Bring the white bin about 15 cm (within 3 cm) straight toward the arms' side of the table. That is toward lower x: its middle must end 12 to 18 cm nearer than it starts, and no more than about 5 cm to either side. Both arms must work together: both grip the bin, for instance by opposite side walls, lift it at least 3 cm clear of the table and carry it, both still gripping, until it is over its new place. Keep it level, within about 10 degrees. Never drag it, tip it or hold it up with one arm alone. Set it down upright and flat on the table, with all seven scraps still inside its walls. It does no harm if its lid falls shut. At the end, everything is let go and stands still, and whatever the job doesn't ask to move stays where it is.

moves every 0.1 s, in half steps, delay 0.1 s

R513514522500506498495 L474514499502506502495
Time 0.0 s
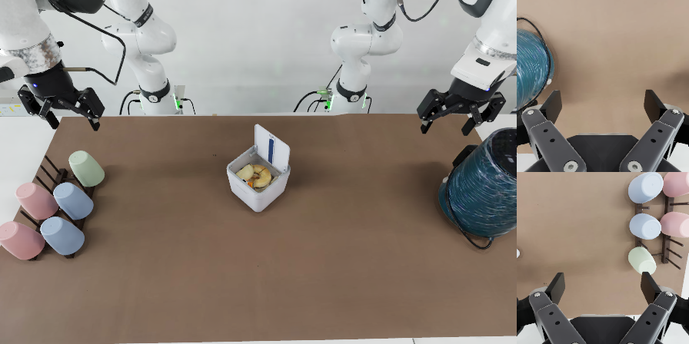C554 R407633374499600498400499504088e404580494 L611629371501600496400501507088e608582491

R525528543498512496495 L450528501502512504495
R558552580496524492486 L400550497504524508486
R589568611492534488490 L360568494506532512490
R620576627490538484481 L334576489506538514482
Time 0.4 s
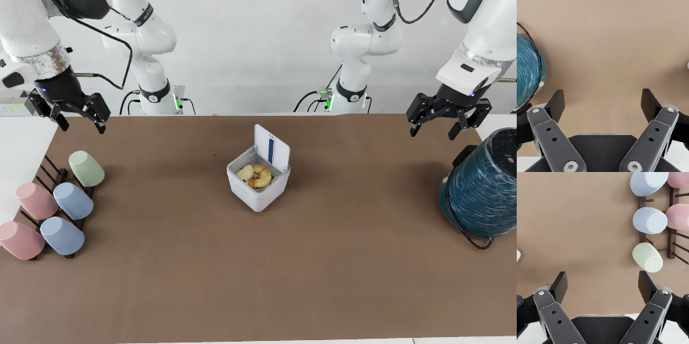C554 R413639380500600499401501513075e404579500 L600634372498600499401498515074e606583490

R634580632488540484489 L326580485506540514490
R645582618488542484481 L328578483506540514481
R649582600489544482489 L330574481506540514490
R654582576491544482487 L332572481506540516487
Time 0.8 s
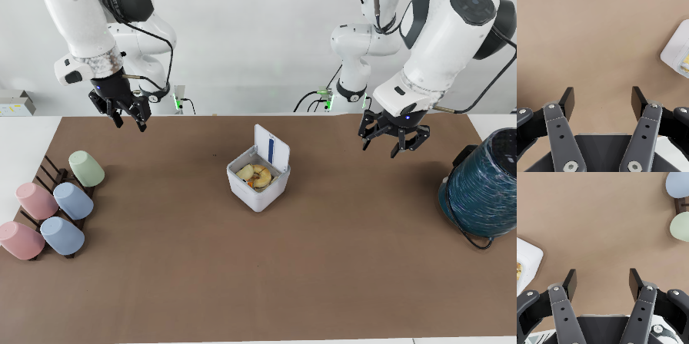C554 R435652395507600495406508532056e405578514 L573647371492600505406491534055e602585485

R656580558491544482500 L331568479506540516500
R659578540493544482500 L331570479506540516500
R661576529493544482500 L330574481508540516500
R662574517493544482500 L334582491508540516500
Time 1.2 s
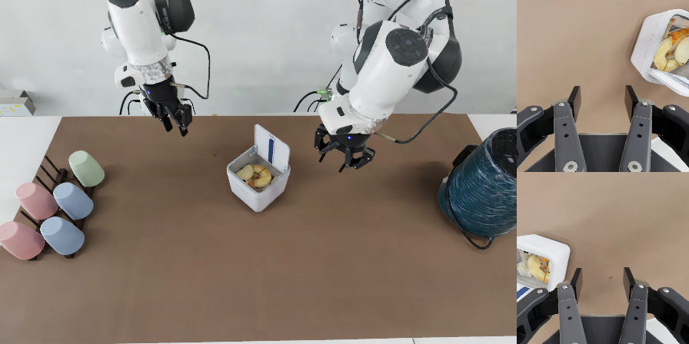C554 R460664403513599489415517551051e407578519 L547659371488599511416484552051e597590476

R664578505495544482500 L336590499507540518500
R652576494496536484500 L362590512506532516500
R638572488498528486500 L387586523504526514500
R610560485500518490500 L425570530500516510500
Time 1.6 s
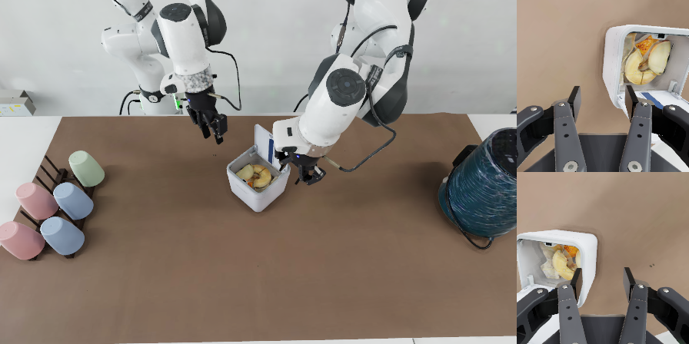C554 R483676405517597483428524565051e411578514 L525674373484597518428476565051e591596469

R589546480500510494500 L451556535498508506500
R561528478498506498500 L475536531498504504500
R545514477 L489520528
R529504481 L497504520
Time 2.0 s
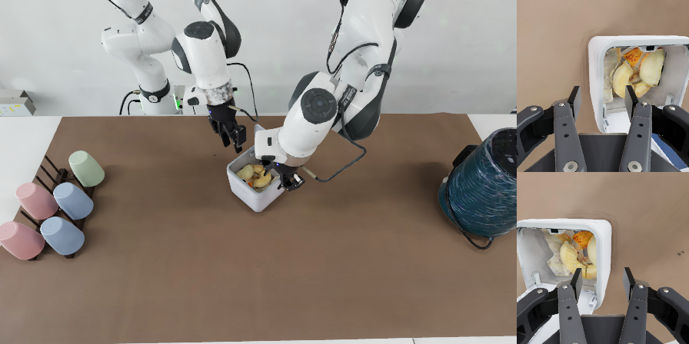C554 R492683404518597483431525568051e414579506 L519683377483597519431475567051e589598467

R520496485 L500494514
R514494488 L500488512
R512494488 L500488510
R512494490 L498490508
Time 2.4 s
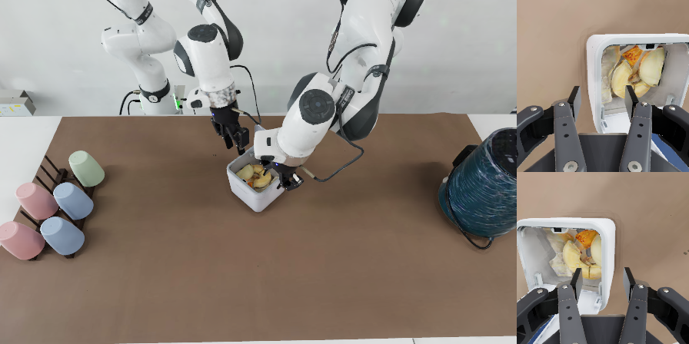C554 R493683404519597484431525568051e415579504 L519684378483597519430475567051e589597468

R512494490 L498492508
R512496492 L500494508
R508498494 L502496506
R504502494 L504498502
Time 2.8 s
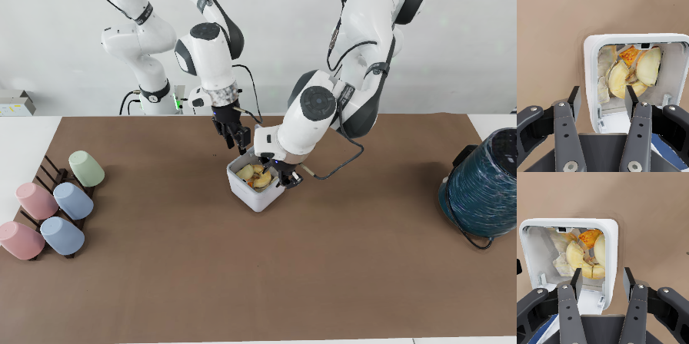C554 R495682403518597482431526568051e415579504 L518683379482597519431474568051e590596469

R502502496
hold
hold
hold
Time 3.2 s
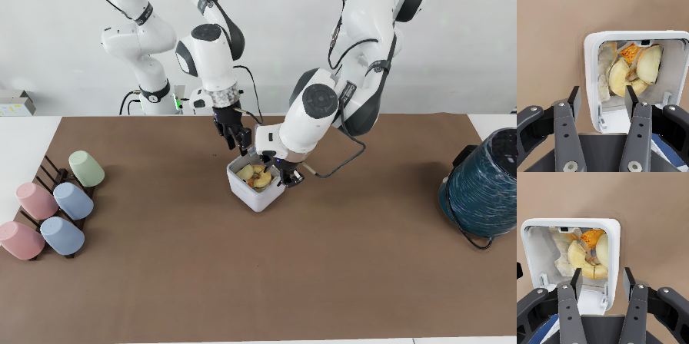C554 R495683402518597482431526568051e415579503 L519682379482597518431474568051e590596470

L496502498
L496502498
L496502498
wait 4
R502516504 L502518502
R508534506 L506534506
R512556510 L508556510
R514578512 L510572514
R510580512 L508570512
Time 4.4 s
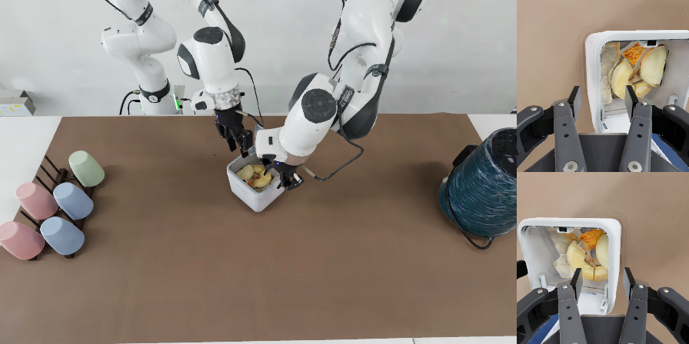C554 R496687403518597481432526568051e416580500 L520689380482597518431475568051e590596470

R506576510 L506564510
R504556506 L504544506
R502538506 L502528504
R500522506 L500512504
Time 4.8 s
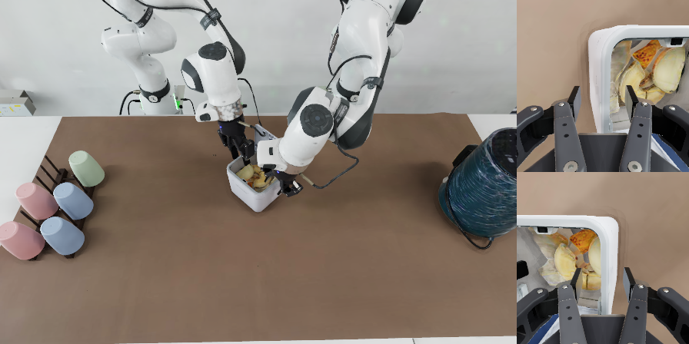C554 R497696403518597482431526568051e417581496 L520697381482597518431475568051e589597469

R498512506 L500504502
R498506508
R498506508
R498506508
R496506506
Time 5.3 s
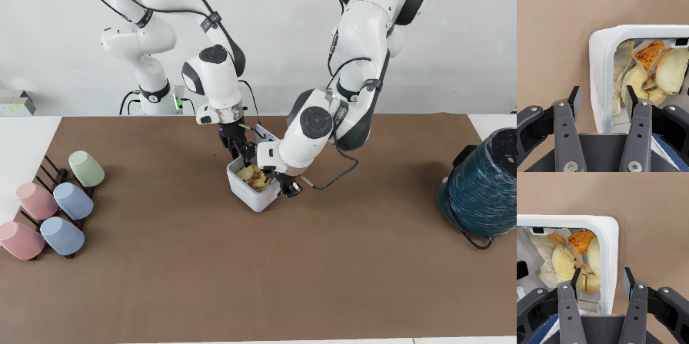C554 R498697403518597482431526568051e418581495 L520698381482597518431475568051e589597468

R496504506
R496500502
R498498502
hold
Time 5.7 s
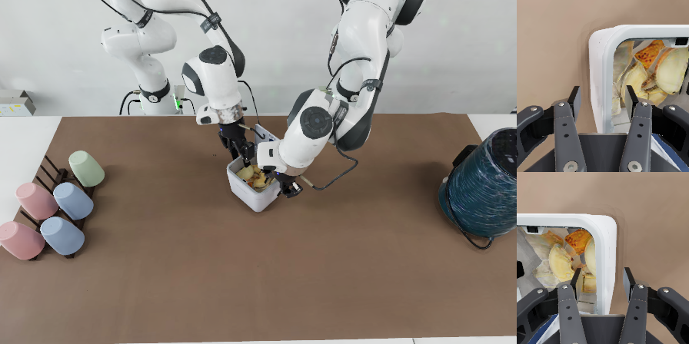C554 R498698404518597482431526568051e418581495 L520698381482597518431474568051e589597468

hold
hold
hold
hold
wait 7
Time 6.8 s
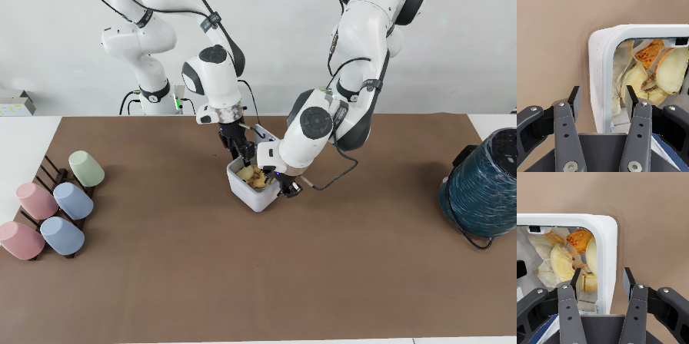C554 R497698404518597482432526568051e417581495 L520698381482597518431474568051e589597468

hold
R498500500502498500479 L502498502500500500480
R500500500502498500479 L502498502500500500479
R500500500502498500470 L500498502500500500470
R500498500502498500483 L500498502500500500485
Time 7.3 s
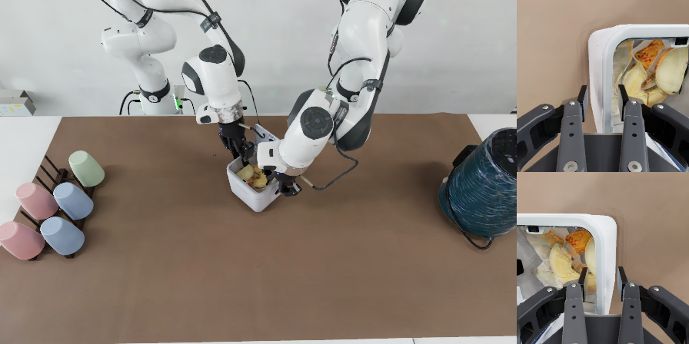C554 R497698404518597482431526568031e417581495 L520698381482597518431474568030e590597468

R500498500502498500484 L500498502500500500484
R500498500502498500493 L500498500500500500494
R500498500502498500487 L502498500500500500487
R500498498500500500491 L500498500500500500491
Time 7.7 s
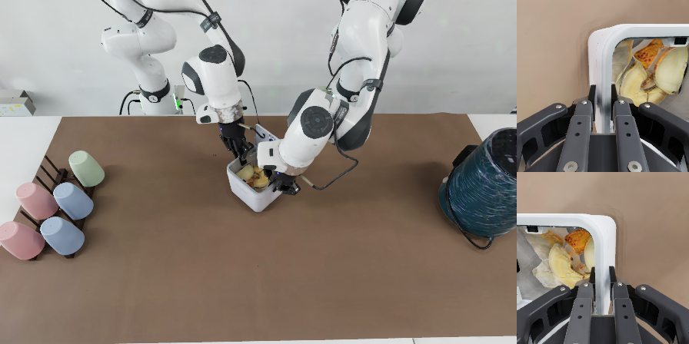C554 R497698404518597482431526568017e417581495 L520698381482597518431474568017e590597469

R500486498500500500484 L500486500500500500484
R500474498500500500484 L500474500500500500484
R500450498500500500484 L502450500500500500484
R502428496 L502428500
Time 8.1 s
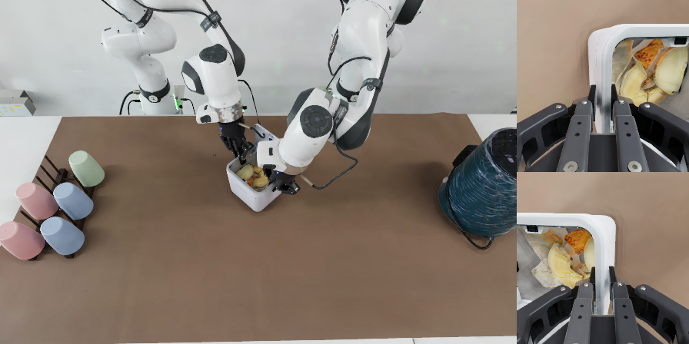C554 R497697404517597482431524568017e417580497 L520697381482597518431474568017e590596469

R504418496 L504418498
R504416496 L504418498
R504434496 L506436498
R504452496 L506456498
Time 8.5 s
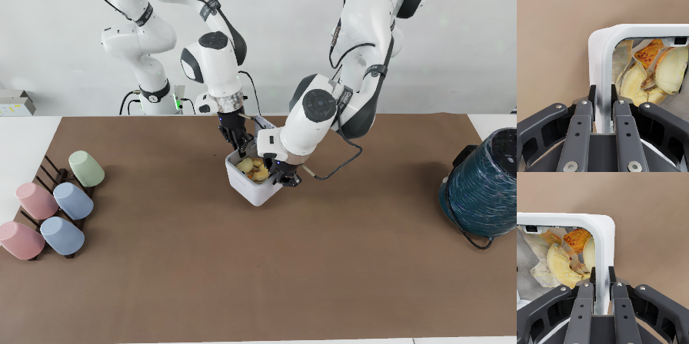C554 R497686405516597482431524568016e416579501 L520686381481597516432475569017e590594472

R504472494 L506476498
R506484494 L506486496506498498490
R506488492 L506492496506498498490
R506488492 L506492496506498498490
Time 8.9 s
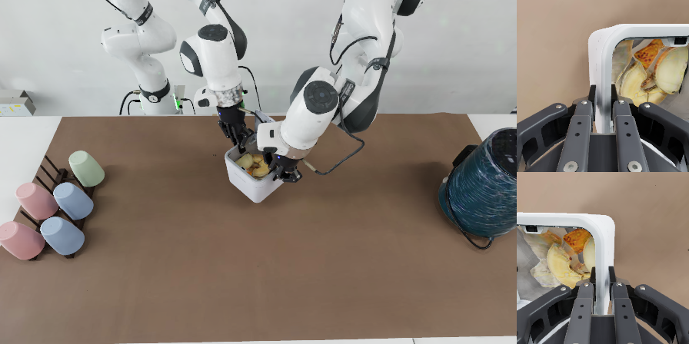C554 R497684405516597482431524568016e416579503 L520684381481597516432475569017e591593473

R506488492 L506492496506498498490
R506488492 L506492496506498498490
R504490492 L504492494
R502492492 L502494494
R500496492 L500500496
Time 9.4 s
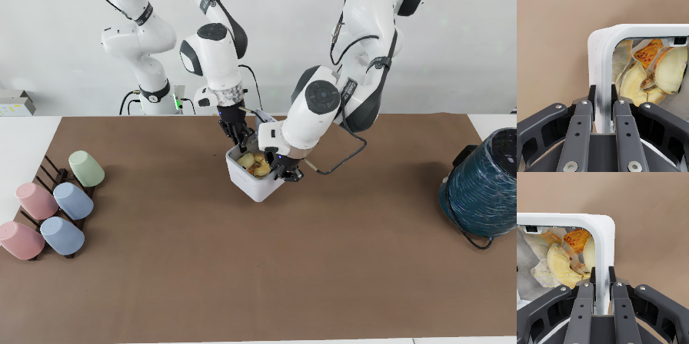C554 R498683405518597483431525568016e416579503 L521682381482597518431475568017e591594472

R498498496 L498502498
L500504500
L500504500
L502504502
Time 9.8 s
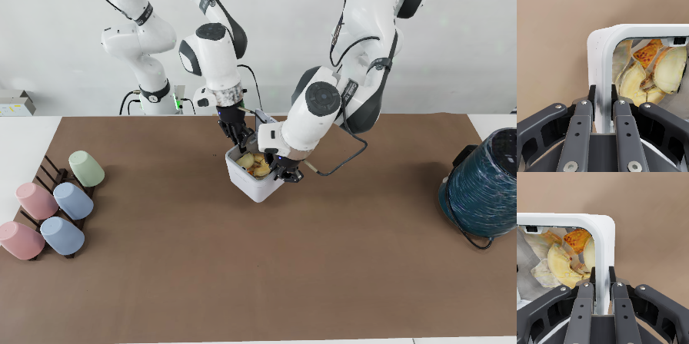C554 R497683404518597483431525568016e415579503 L520682381482597518432474568017e591594472

L502504502
L502504502
L502504502
L502504502
L502504502
R500500514 L500504516
R497500528 L499504530
R494498558 L494502558
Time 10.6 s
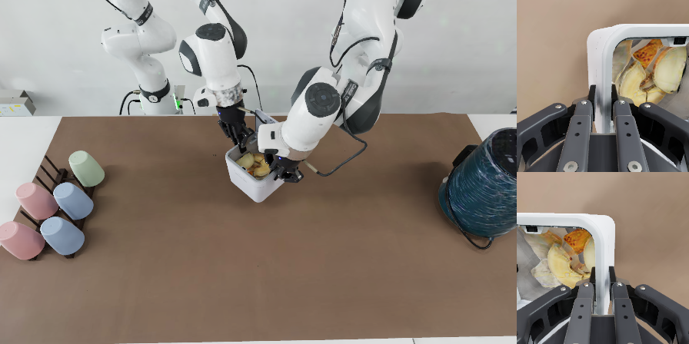C554 R497684405518597483431525568016e415579504 L520683382482596519431474568017e591594472

R492494582 L492498584
R487490606 L489492608
R485488620 L487488622494498502490
R484488628 L484488630492498504490
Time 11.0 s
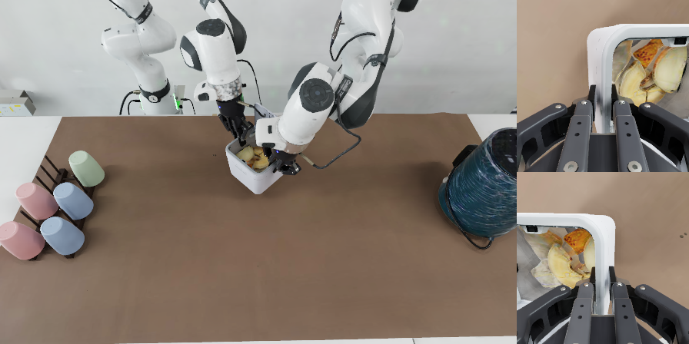C554 R496684416518597484431524568016e413579512 L519684393484596522431473567017e592590478

R484488630 L486490632492498504490
R487494624 L486496626492498504490
R489498618 L487500618492498504490
R492524588 L490526588492500506490
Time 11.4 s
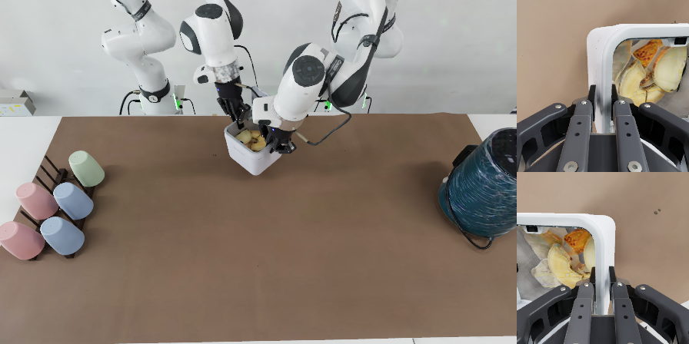C554 R494684434519597484431525568016e408579526 L518684411484596522431473567017e593584490

R494548560 L492550560492500506490
R499562532 L495564532492500506490
R504568514 L500570514494500504490
R508558504 L502562504494500504490
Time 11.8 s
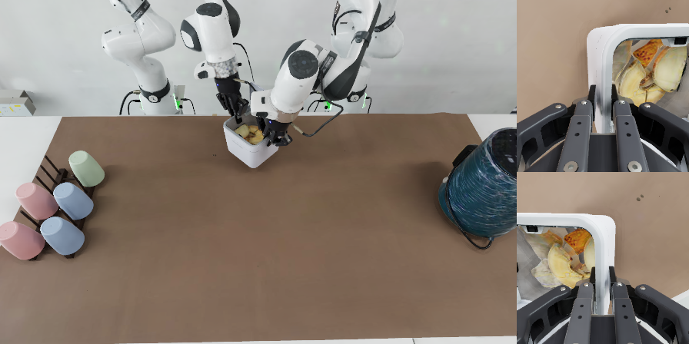C554 R492691441518597482430526566017e406580531 L516691418483596520430474567017e594582495

R510552500 L504554500
R510542500 L504544496
R508532498 L502536496496504504490
R508520498 L500524494494504504490
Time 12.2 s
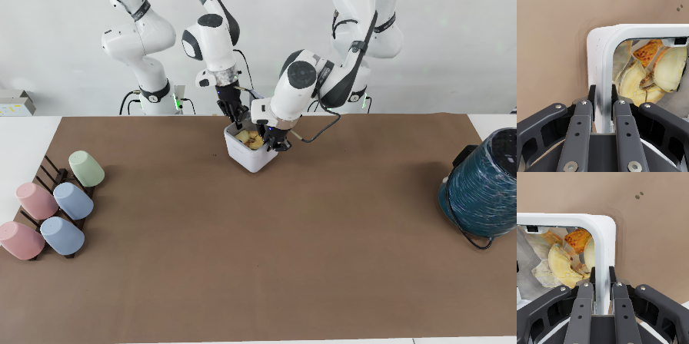C554 R493698442519597482430526566017e408579527 L517697419483596521430473566017e593583494

R506512498 L500514494494504504490
R506510498 L500512496494504504490
R506510498 L500512496494504504490
R506510498 L500512496494504504490
R506510498 L500512496494504504490
R506510498 L500512496494504504490
R506510498 L500510496494504504490
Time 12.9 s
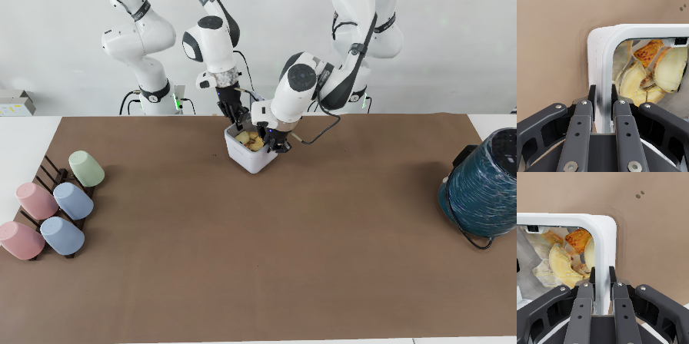C554 R493698441519597482430526566017e409579527 L517698419483596521430473566017e593583493

R506510498 L500510496494504504490
R506510498 L500510496494504504490
R506510498 L500510496494504504490
R506510498 L500510496494504504490
R506510498 L500510496494504504490
R506510498502504500535 L500510496494504504534
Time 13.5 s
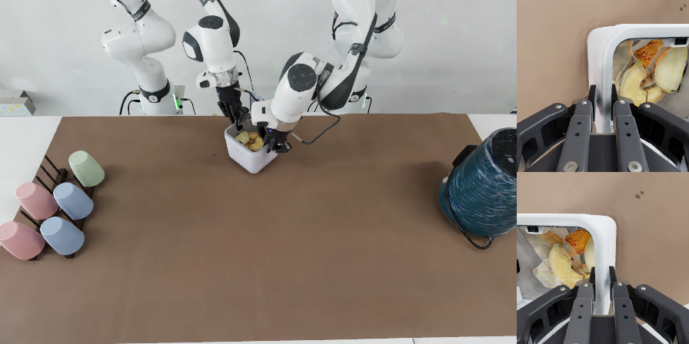C554 R493698441519597482430526567017e409579527 L517698419483596521430473566017e593583493

R506510498502504500535 L500510496494504504534
R506510498502504500535 L500510496494504504534
R502512504504502502527 L498506498494504502525
R498500506506500504515 L496478498496502502513
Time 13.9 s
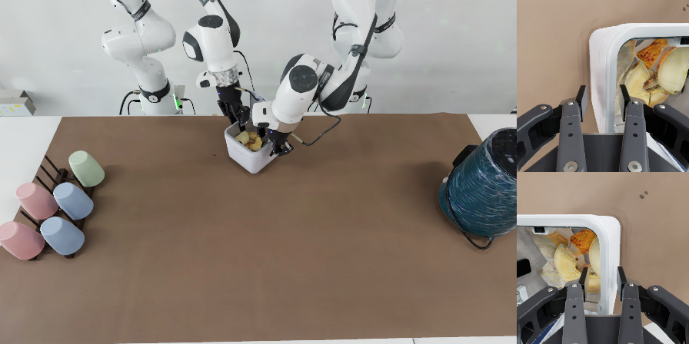C554 R494697441520596480431528567048e409579527 L518700418482596519430474567050e593583493

R498484506 L494450500
R498450506 L498406496
R498418506 L504366494
R490388508 L533354469
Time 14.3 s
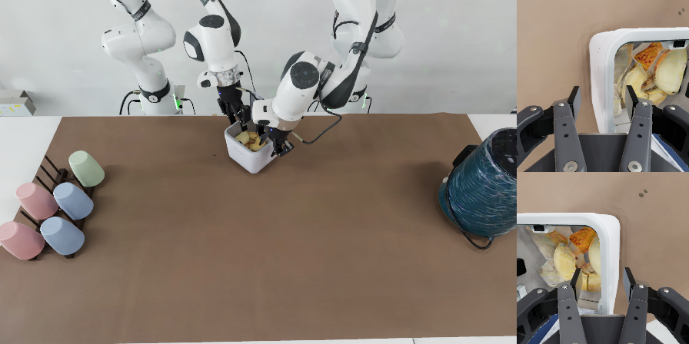C554 R495695441519596481431527568052e408579529 L517693417481597518431474568051e594582495

R480368511 L560358442
R463376523 L580394422
R449392533 L586430412
R447424539 L572462428504502494500
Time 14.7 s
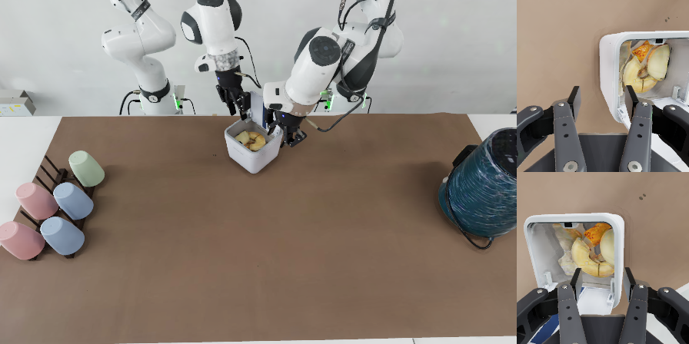C554 R493679440518597481433526569052e404581536 L526675407479596516431473567051e597581498

R451448541 L554482443504504494500
R465470537502494498500 L527492465504504492500
R475486533504494498500 L515496480502504492500
R483492530504492498500 L508494492502504490500
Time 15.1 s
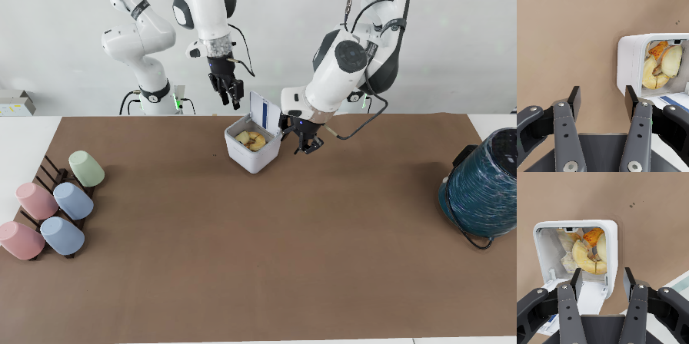C554 R488673442517596479433527569052e400584543 L531674400477596517431472567051e598582495

R487494528506492498500 L510492496502504490500
R489492526506492498500 L510490498502504490500
R489492526506492498500 L510490498500504490500
R491490522504494498500 L506490496500502492500
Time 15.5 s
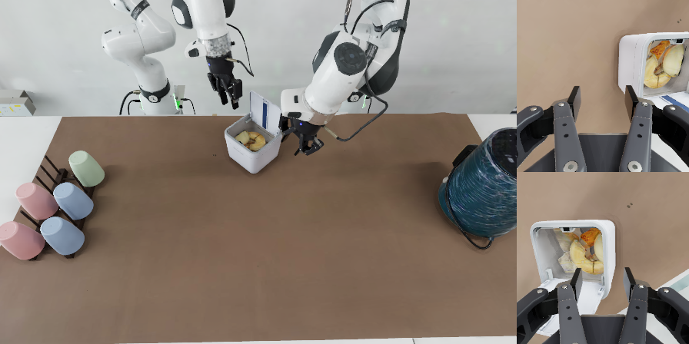C554 R487674443517597481432526569052e399584544 L532673400480596518432473568051e597582494

R492492516 L502496498
R494494510
R496498504
R500502500
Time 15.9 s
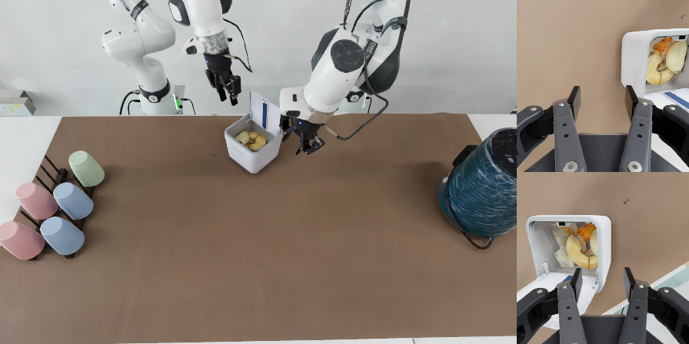C554 R486672445518597482431526568052e397585546 L533673400482597518432474568051e597582493

R502504498
R504504498
R504502496
R504502496
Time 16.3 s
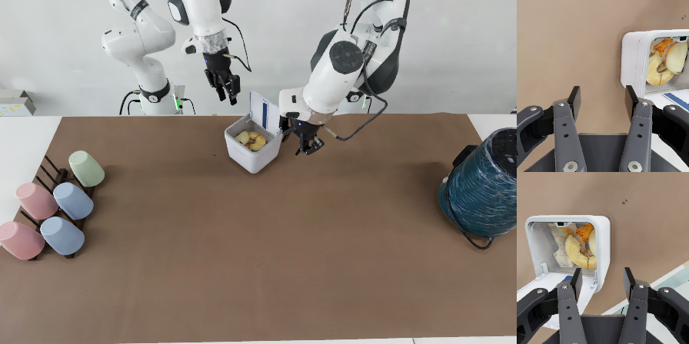C554 R486673446518597482431526568052e397585546 L533673400482597518431474568051e597582493

R504502496
R504502496
R504502496
R504502496
R504502496
R504502496
R504502496
R504502496
R504500496
R504498496
R504496496
R504496496
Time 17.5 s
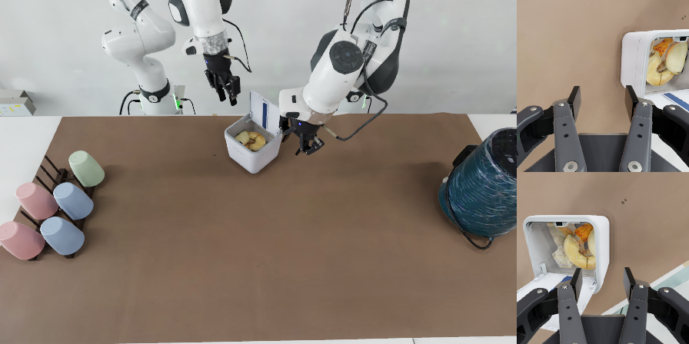C554 R486673446518597482431525568052e397585546 L533673400482597518431474568051e597582493

R502498496
hold
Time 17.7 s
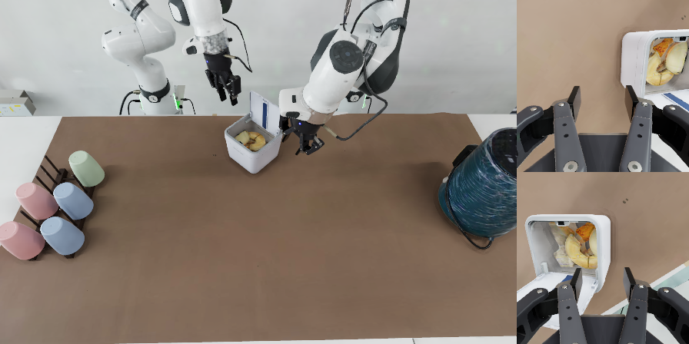C554 R487673445518597482431526568052e397585546 L533673400482597518431474568051e597582493

done
